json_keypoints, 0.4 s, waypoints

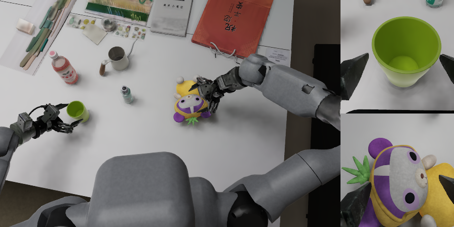R 414 -156 102, -1 60 -80, 94 29 20, 88. L 416 321 69, 51 -60 -61, -76 -65 -1, 88. Camera 22 -45 1159, 31 -1 -95, -7 -100 -1
{"right": {"points": [415.6, -228.2, 198.5, 363.6, -172.0, 91.4, 464.9, -140.7, 113.3]}, "left": {"points": [354.8, 392.9, 142.4, 375.1, 285.9, 68.5, 457.8, 355.7, 69.4]}}

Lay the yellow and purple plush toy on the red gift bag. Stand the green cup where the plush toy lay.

{"right": {"points": [411.7, -222.1, 157.0, 358.3, -166.1, 50.5, 459.7, -134.6, 71.2]}, "left": {"points": [360.2, 385.3, 134.1, 399.2, 294.5, 60.1, 443.1, 331.6, 60.2]}}
